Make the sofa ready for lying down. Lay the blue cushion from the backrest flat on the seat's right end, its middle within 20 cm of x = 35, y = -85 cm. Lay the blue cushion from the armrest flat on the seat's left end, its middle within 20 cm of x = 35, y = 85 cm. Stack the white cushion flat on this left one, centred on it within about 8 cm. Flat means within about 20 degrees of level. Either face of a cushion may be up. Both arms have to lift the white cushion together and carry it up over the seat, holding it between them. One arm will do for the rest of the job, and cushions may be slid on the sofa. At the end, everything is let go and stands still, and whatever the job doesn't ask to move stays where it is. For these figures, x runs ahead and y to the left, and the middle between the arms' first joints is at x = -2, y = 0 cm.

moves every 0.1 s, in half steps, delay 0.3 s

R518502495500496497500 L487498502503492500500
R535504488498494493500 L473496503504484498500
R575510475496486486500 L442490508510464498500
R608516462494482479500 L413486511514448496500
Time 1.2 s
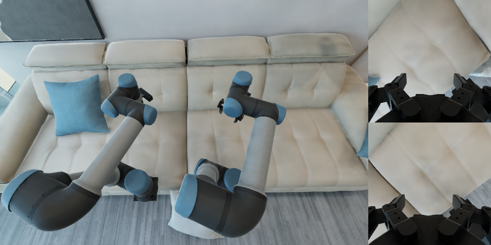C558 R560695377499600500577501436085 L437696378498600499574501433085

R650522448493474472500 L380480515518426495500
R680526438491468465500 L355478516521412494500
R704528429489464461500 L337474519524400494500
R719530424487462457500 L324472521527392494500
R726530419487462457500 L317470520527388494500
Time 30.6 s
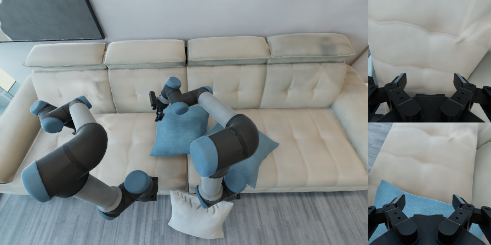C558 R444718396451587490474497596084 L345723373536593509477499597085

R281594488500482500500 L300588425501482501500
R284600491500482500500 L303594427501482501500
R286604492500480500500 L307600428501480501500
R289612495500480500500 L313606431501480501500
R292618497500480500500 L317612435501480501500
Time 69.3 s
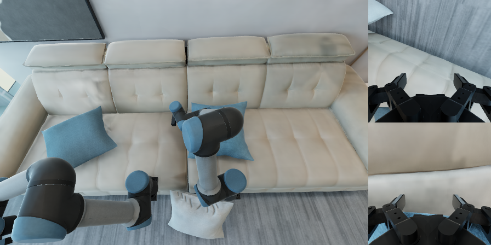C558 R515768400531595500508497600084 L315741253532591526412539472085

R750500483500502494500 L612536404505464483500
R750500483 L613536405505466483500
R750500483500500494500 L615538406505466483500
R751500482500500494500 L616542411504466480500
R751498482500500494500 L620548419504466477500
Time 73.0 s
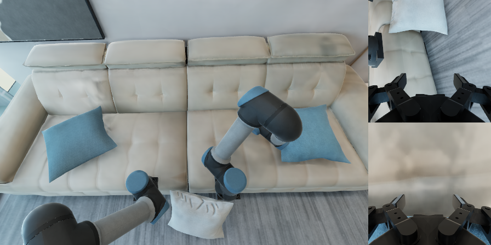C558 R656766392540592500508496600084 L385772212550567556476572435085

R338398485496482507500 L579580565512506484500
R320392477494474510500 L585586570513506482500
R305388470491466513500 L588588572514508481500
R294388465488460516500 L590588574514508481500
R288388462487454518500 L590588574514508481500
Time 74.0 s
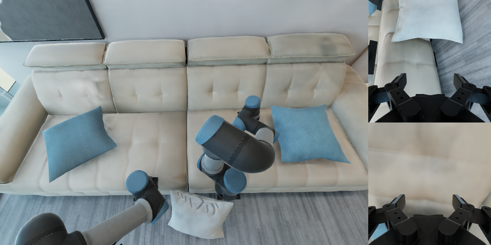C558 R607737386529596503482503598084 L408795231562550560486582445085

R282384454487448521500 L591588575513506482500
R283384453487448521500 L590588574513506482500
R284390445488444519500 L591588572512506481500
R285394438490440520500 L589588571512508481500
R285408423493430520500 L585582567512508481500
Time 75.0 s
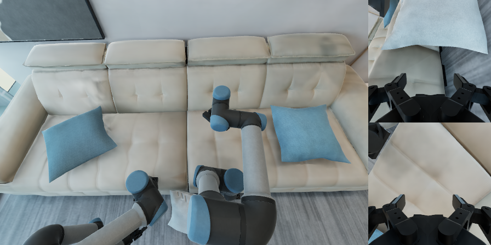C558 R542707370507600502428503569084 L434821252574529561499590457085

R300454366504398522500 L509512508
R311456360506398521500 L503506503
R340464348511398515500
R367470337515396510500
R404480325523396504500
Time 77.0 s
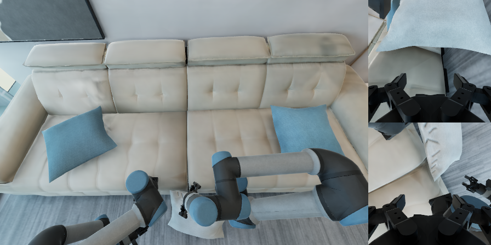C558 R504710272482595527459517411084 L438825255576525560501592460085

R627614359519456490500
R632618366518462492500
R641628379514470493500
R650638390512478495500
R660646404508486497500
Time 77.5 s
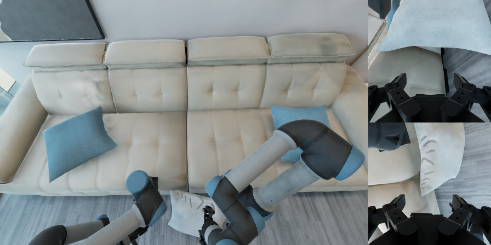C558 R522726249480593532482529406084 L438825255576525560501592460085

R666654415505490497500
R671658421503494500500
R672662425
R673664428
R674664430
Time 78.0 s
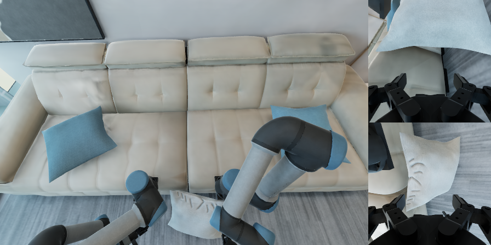C558 R544747233479591535492534406084 L438825255576525560501592460085

R673664431
R670664431503500500500
R656662441511496502500
R643662450519494506500
R612660476538488512500
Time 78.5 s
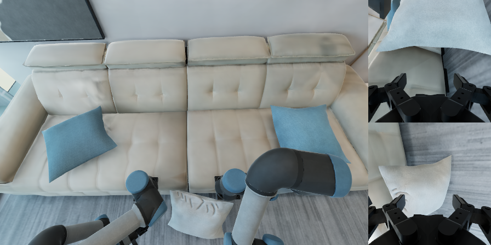C558 R570771222479591535492534406084 L438825255576525560502592460085

R583658496552482517500
R551654524571474523500
R524648542585470527500
R506636551588468530500
R495624554588468530500
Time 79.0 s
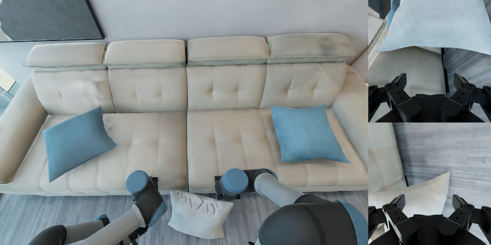C558 R587795217472583548495549413084 L438825255576525560501592460085

R493600547574472525500
R492580539562478520500
R495554527542484513500
R497534516526490510500
R498518509514494505500
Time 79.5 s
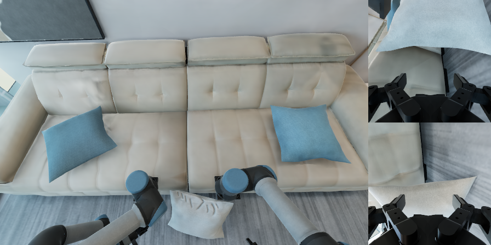C558 R587813225453551572497581441084 L438825255576525560501592460085

R500510503507498504500
R501504501
hold
hold
hold
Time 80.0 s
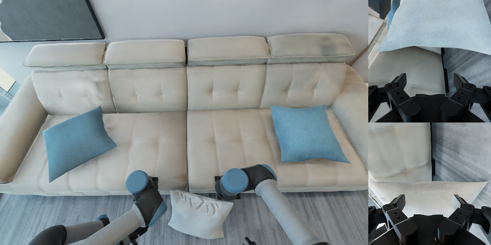C558 R587817227448541575496586450084 L438825255576525560501592460085

hold
hold
hold
R498506509 L507502507499498501500
R495512517 L515506513
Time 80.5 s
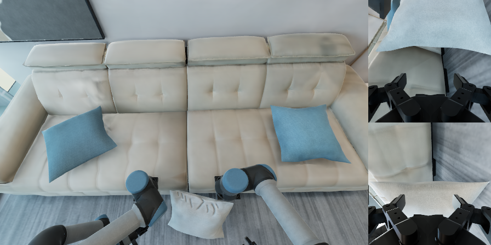C558 R587817227448540575496587450084 L438825255576525560501592460085

R489524536 L531512528499496504500
R485534553 L545516540498496506500
R479546575501500499500 L563522556498494509500
R476556591 L576526568496494510500
R471562600504500498500 L585530575496492510500
R468564605 L590532579496494510500
R464562604 L586532578498494509500
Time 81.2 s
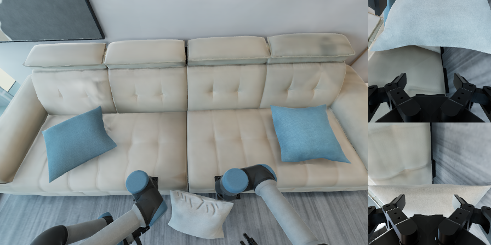C558 R586822233448541575496587450084 L444828260574529561499591458085

R461558599 L583530576499496507500
R458552593 L578530572
R453546587 L574530568
R452540578 L569528561
R452536572 L566526555
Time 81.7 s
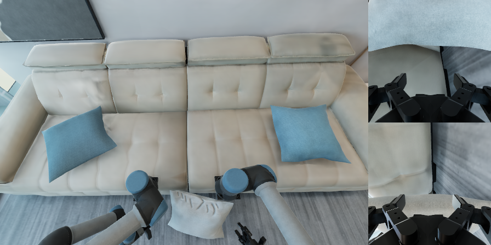C558 R581831248448540576496587452084 L456832271570533563496590457085

R453528562 L561520543
R454524552 L556516536
R457516540 L551510524
R461510529 L546506514
R463504521 L543504506
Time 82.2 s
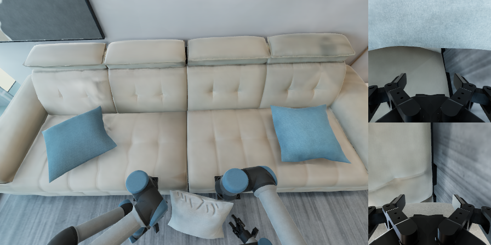C558 R574837259448540576496587452084 L465836279570534563496590456085

R463502515 L540502503
R465500512 L537500501
R468500509 L533500499
R474498509 L527498500
R478498507 L524498500
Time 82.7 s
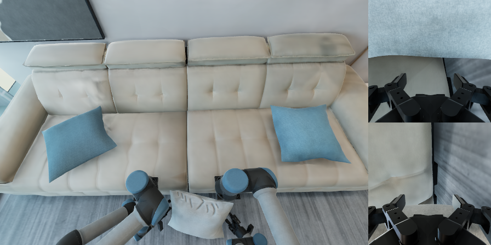C558 R568838262448540576496587452084 L471837280570534563496590456085

R485498505 L518498500
R489498504 L514498502
R492498503 L513498501
R492498503 L510496501
R492496503 L510496501
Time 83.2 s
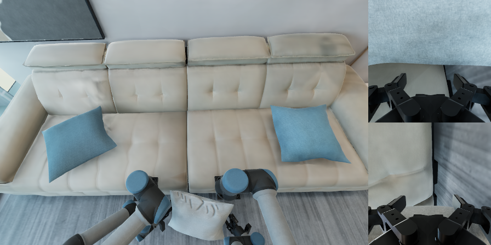C558 R566838263449540576496587451084 L474838280569534564495590456085

R493496502 L510496501
R493496502 L510496501
R495496503 L510496501
R495496503 L510496501
R497496497 L504496498
R501494493 L501494496499502499500
R500492484496498502500 L501490487496502499500
R500490476493500502500 L502488480493502499500
R500484452485500505500 L503478460485502502500
R499478432478500507500 L503470442479502506500
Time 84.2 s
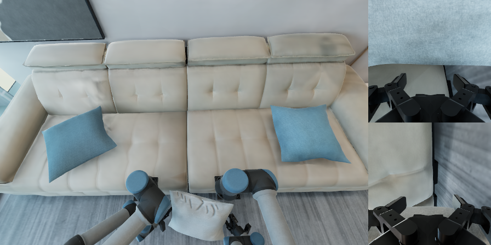C558 R566838263449540576496587452084 L474838280569535564495590456085

R500464404469500510500 L506454415471502509500
R501452381463500512500 L510438392464502511500
R504438359458500514500 L515418372460502512500
R507426347454500516500 L518402359456500514500
R513414341456500517500 L523384353457500515500
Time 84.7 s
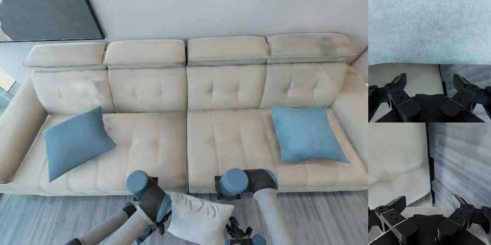C558 R566835254447545572493582443084 L473834271568543559492585447085

R517404339456500520500 L528372351459500517500
R520394341459500520500 L534360356460500518500
R523388344460500521500 L537352362463500518500
R525380348462500519500 L540344373464502516500
R526374352464502519500 L544336381466502518500
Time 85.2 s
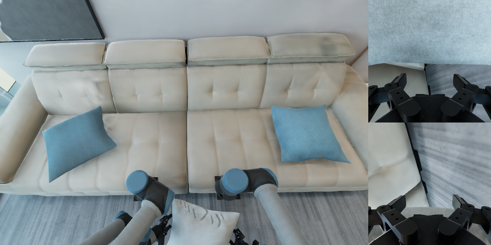C558 R568824232443555561487567427084 L475818249563561548486570430085

R527366358466504521500 L546330394469506518500
R527360361467506519500 L549324405469506518500
R527350367469510520500 L552318420470510519500
R526344371469512520500 L555314434471514517500
R522338378469516520500 L558310455471518517500
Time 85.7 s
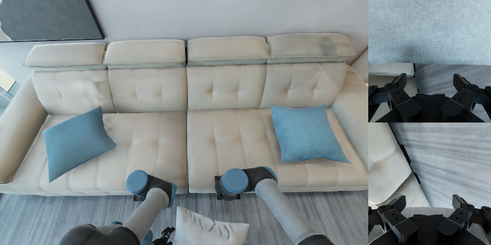C558 R572807210438560551480551416084 L480795230557575534479554419085

R518332385470520519500 L558308471471522517500
R513326394472524520500 L560306492473526516500
R508324403473528519500 L560306510474528517500
R500322415474532520500 L563308532475532516500
R492320424476534519500 L562310547475536516500
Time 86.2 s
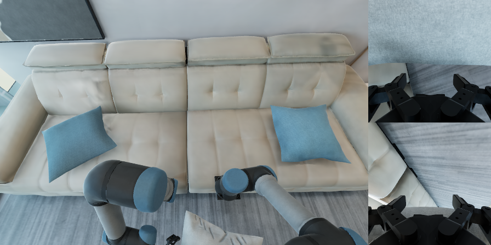C558 R576784192436561547469535412084 L488767222551584518467538414085

R481322437476538519500 L561314564477538517500
R473324449477540517500 L557318577477540517500
R460326464478542518500 L554324590480542517500
R448330478478544518500 L549328602480542517500
R436336494481544518500 L542334612481542515500
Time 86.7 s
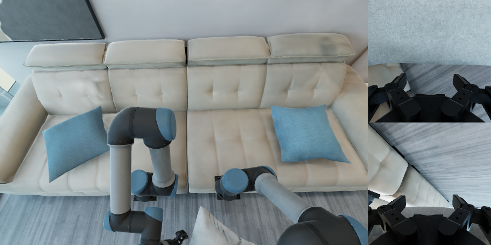C558 R576759180438560550451520415084 L497738227544590499449524417085

R425344509484544518500 L536340620484542515500
R419360522485540516500 L526358619485540514500
R417376531487536515500 L517374617487536512500
R427402531489528512500 L510400597489528509500
R438422531492524509500 L505422579491522508500
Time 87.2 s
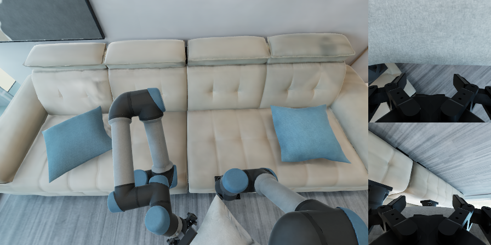C558 R568736178444560557432507427084 L504714243533593482430511429085

R456446523495516506500 L502446552493516505500
R471466515496510504500 L502466531496510502500
R482478508497506503500 L501480517
R489486504 L502488507
R492490503 L500492503
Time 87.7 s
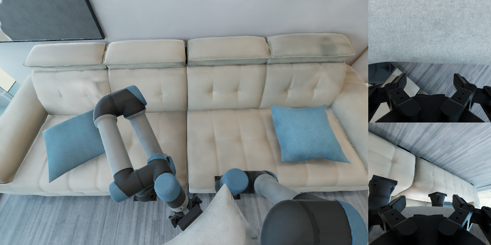C558 R559724182448559562423500436084 L505702256526593474422504438085

R493492502 L500494500
R494494500 L501496499
R496496502
R497496500
hold
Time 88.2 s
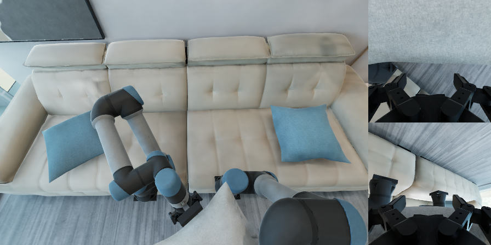C558 R558723183449560562422499437084 L505701257525593473421504439085

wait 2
R489492509500502500500 L501494508500502503500
R481484515499504501500 L500486518500504503500
R461468529499510504500 L497472543499510504500
R445456542498514506500 L494458564498514506500
R424444561496520507500 L489446591496520507500
R410436575495522509500 L483438610495522509500
R401434588495524509500 L477438623492524509500
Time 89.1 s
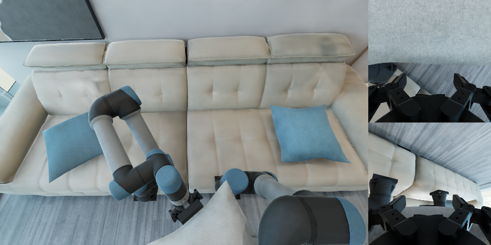C558 R555720185450560563421498439084 L504698260523593472419503441085

R397434599495524509500 L473442631492524509500
R397438604495522506500 L469450632492522506500
R400444607495522506500 L466456632490522505500
R405448611495520503500 L464464631492520503500
R408452611493518502500 L463472630490518502500
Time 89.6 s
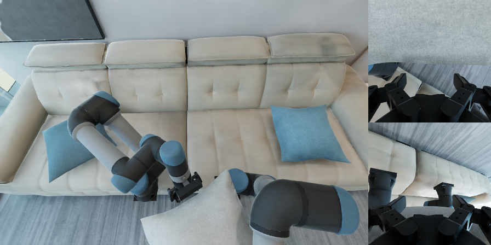C558 R542711196455560566414492449084 L501689278516593467413497451085

R414454613492516501500 L463480630489516501500
R418456614490514499500 L463486630489514501500
R422456618489514498500 L461492631487514499500
R425456621487512497500 L462498634487512497500
R429456626487510494500 L460504638486512495500
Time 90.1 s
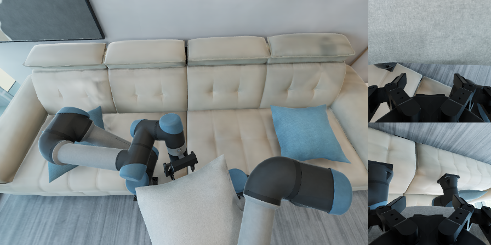C558 R528703213461562568410489458084 L496685298511592462408494460085

R430456633485510492500 L459508643483510493500
R432454643484508491500 L456514650481508491500
R436454651482506490500 L453518656480506490500
R439454662484504488500 L448522665479504487500
R441454669482502487500 L444526669478502486500
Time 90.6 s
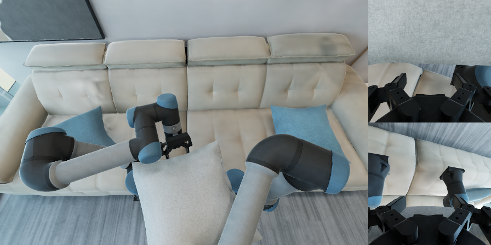C558 R517696231467568566407489465084 L490685319510589455406494466085

R446458676484498485500 L438526672479498484500
R449460682485494484500 L434526674481496483500
R455466684489490482500 L427522670485492481500
R459470683492488482500 L421518668487488481500
R463476681496484480500 L417512661493484481500
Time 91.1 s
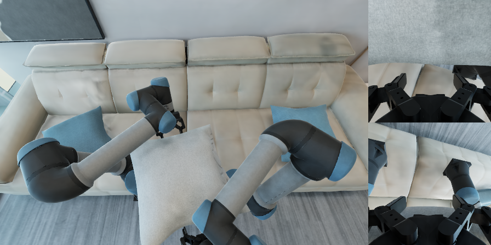C558 R507689256473576559406492467084 L482688345516583446405497468085

R466482675499482483500 L412508654496482480500
R467488671502478483500 L406504646500480482500
R468492666506476484500 L401500639502478483500
R466496662508474485500 L393498630505474486500
R463500660509472487500 L386496623506472487500
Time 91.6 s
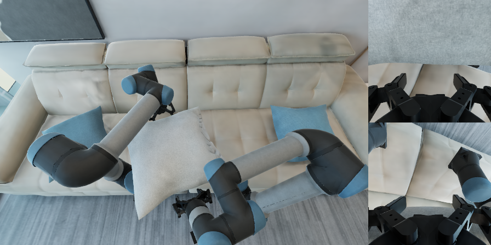C558 R501685282476581554408500461084 L470690369528579445408506462085

R457504657511470488500 L375494614508470488500
R453508656512468489500 L366494606509468490500
R446512652514466493500 L352496596509466492500
R440516653512464495500 L343498588508464494500
R431520647513460498500 L330502574508462497500
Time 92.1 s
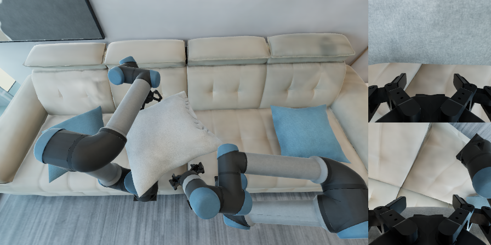C558 R496684306475581554415508448084 L453689388541578453415514450085

R424522644511458499500 L318506564507460498500
R414526637510458501500 L310510549506458500500
R408528632509456502500 L304514538504458501500
R400530625506456502500 L300518524503458503500
R395532618504456504500 L298520514500458503500
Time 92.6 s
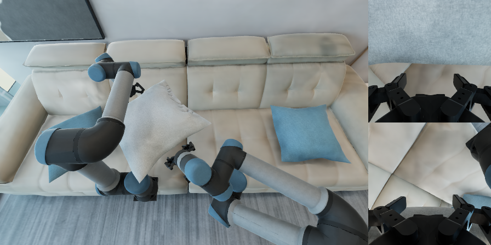C558 R486687328466578552426513434084 L428688400551579466426519435085

R388534612502456504500 L299524501499456504500
R383536608500456506500 L298528493496456504500
R377536603499454504500 L298530484496456504500
R373534599498454506500 L299532477496456504500
R368534595498454506500 L300534470495456503500
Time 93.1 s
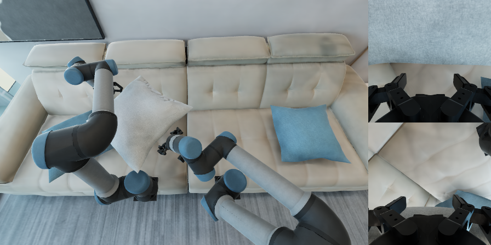C558 R470691345454577545443513419084 L397690403556580479442519420085

R364534593498454506500 L302534464495456503500
R360534592496454504500 L303536457493456502500
R355534591496454504500 L304538453493456502500
R350534589496454504500 L305540448493454502500
R345534588497454503500 L307540447494454500500
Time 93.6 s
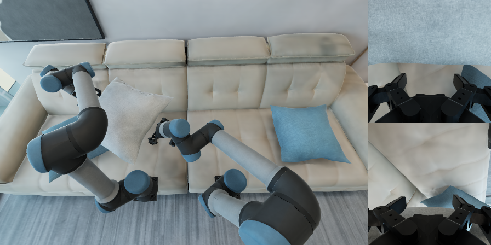C558 R451697360444576532462511408084 L367695399557581491462517409085

R340534588497452503500 L308542443494454500500
R333534587499452501500 L311544440496454499500
R327536584497452500500 L312544438496454499500
R322536583497450500500 L315546435497454497500
R319538581499450499500 L319546433497452497500
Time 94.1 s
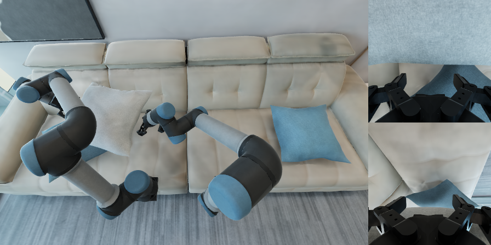C558 R429702373437576516485509402084 L338700391557582503484515402085

R316538578500450500500 L322548433498452496500
R313540575501450499500 L327550433498452496500
R310540573501452499500 L331552431501454496500
R307542570501452499500 L337552434501454496500
R307542567504452498500 L343554433504454496500
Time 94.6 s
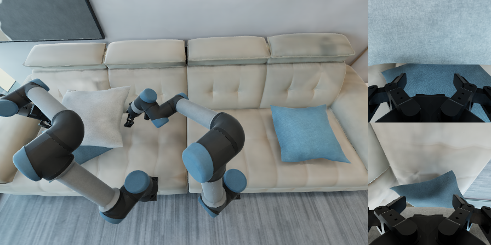C558 R404706386436577500509508401084 L310706381556581516508514401085

R308544563504454498500 L350556434504456496500
R312544558506454500500 L357556438504456496500
R323544552506458500500 L370556441505460497500
R331544546506460500500 L380556445505462497500
R355540535506466500500 L399550454505468497500
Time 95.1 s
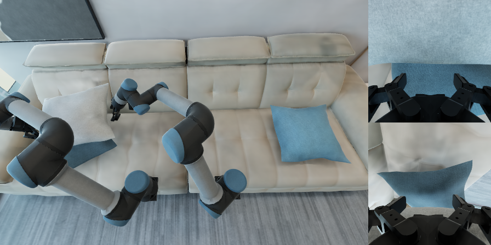C558 R376712398439578487532509406084 L286712371551580530531515406085

R374536528506470500500 L415546463505472497500
R403530516503476500500 L439536473504480498500
R425526509503482500500 L455530482503484497500
R448520502500486500500 L470524489501490499500
R463518497500490500500 L480518496501492499500
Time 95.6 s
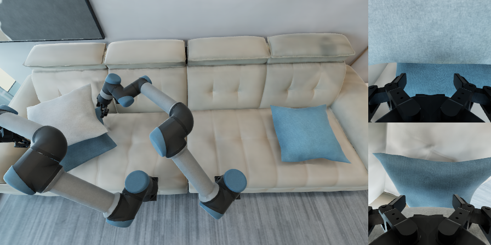C558 R354716406442579479548512413084 L270719363546579541547518414085

R474514493500494500500 L489514498
R481512491 L493512502
R485510490 L497510503
R488508489 L499510504
R491508489 L502510504
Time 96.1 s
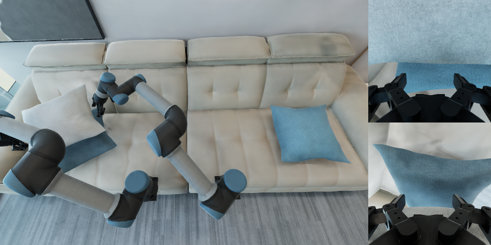C558 R349718408443579477552513416084 L266721361544578544551519416085

R492508488 L502508504
R494508489 L502506504
R494508489 L502506504
R492514491 L504512504
R491520492499496501500 L504518504
R490532496499494501500 L506530502499498499500
R490542499499492501500 L507540501499496499500
R489552504499492501500 L508550499
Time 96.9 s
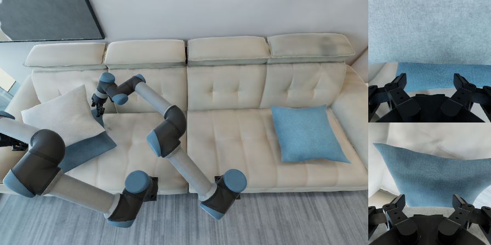C558 R348718408443579477552513416084 L266722361544578545552519417085

R490558505500492500500 L508556499499494499500
R492562503500494500500 L508556499
R493564502 L507554501
R494560500 L506550502
R494556498 L506546502
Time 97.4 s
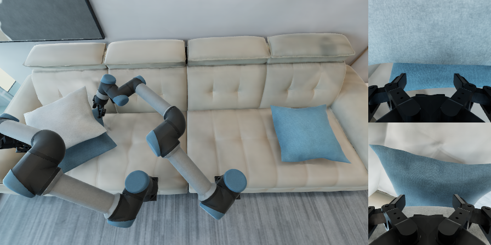C558 R347725409444579475555512417084 L266729361543578545554518418085

R496548496 L504538504
R497542495 L504534504
R497532495 L504524504
R497524495 L504518504
R497516495 L504512504
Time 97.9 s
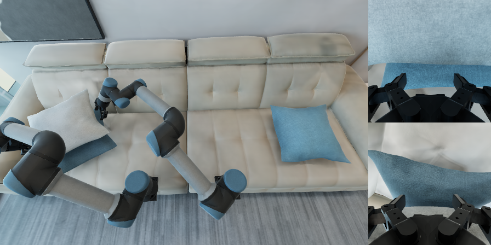C558 R347732409444579475555513418084 L266735360542578545554518418085

R497512495 L504508504
R497510495 L504506504
R497510495 L504506504
R497510495 L504506504
R497510495 L504506504
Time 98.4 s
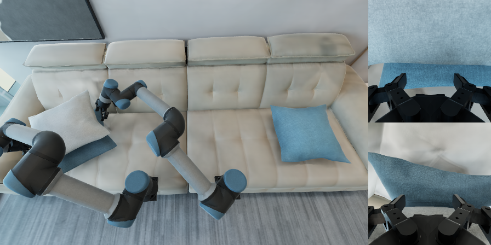C558 R347734409444579475556513418084 L266737360542578545554518418085

R498510496 L503506503
R500508497 L501506501
R503508500 L497506500
R507506501 L493504496
R512504505 L487504494
R517502507 L482504490
R523498513 L477504487
R529496518499498504500 L472504483
R535492523 L466502478496502502500
R541488526498498506500 L460500473495502503500
